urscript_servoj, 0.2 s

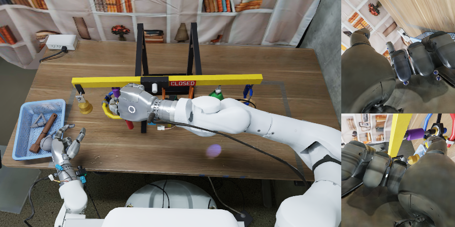R joints 2 -49 -62 -140 -66 18 27, 418 140 360, 78 27 -57, 0 -91 -42, 56, tips -62 -127 238, -60 -193 237, -27 -142 137, -6 -144 132, 16 -145 128. L joints 99 10 -9 -118 4 -2 30, 424 364 139, 88 -43 -22, 39 90 -21, 41, tips -51 144 228, -50 195 228, -21 153 128, -1 156 123, 20 157 118. Camera 0 -1 1015, 50 1 -87, 2 -100 0
servoj([0.0290, -0.8520, -1.0891, -2.4517, -1.1595, 0.3146, 0.4780]) # right
rq_move(105) # right
set_thumb([-0.062, -0.127, 0.238]) # right
set_index([-0.060, -0.193, 0.237]) # right
set_middle([-0.027, -0.142, 0.137]) # right
set_ring([-0.006, -0.144, 0.132]) # right
set_little([0.016, -0.145, 0.128]) # right
servoj([1.7271, 0.1814, -0.1592, -2.0586, 0.0715, -0.0412, 0.5174]) # left
rq_move(144) # left
set_thumb([-0.051, 0.144, 0.228]) # left
set_index([-0.050, 0.195, 0.228]) # left
set_middle([-0.021, 0.153, 0.128]) # left
set_ring([-0.001, 0.156, 0.123]) # left
set_little([0.020, 0.157, 0.118]) # left

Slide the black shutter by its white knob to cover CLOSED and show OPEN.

servoj([-0.0559, -1.0405, -1.0166, -2.4952, -1.1823, 0.2747, 0.2553]) # right
rq_move(96) # right
set_thumb([-0.062, -0.128, 0.238]) # right
set_index([-0.059, -0.193, 0.236]) # right
rq_move(139) # left
set_index([-0.050, 0.194, 0.228]) # left
set_middle([-0.021, 0.153, 0.127]) # left
